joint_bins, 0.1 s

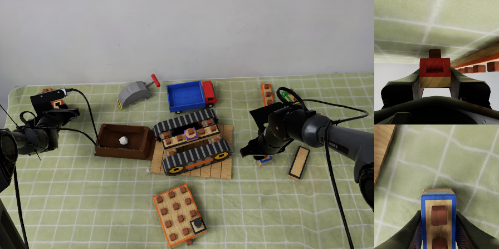R joints 20 111 -64 -3 36 7, 357 -167 22, 17 6 -98, 33 -94 0, 31. L joints 17 127 -63 0 -29 -3, 517 445 32, 83 24 -51, -28 96 0, 31. Camera 13 -3 711, 54 5 -84, 1 -100 -5

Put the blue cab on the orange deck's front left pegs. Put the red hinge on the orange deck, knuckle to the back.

128 127 127 128 130 128 44 128 128 128 128 128 128 45
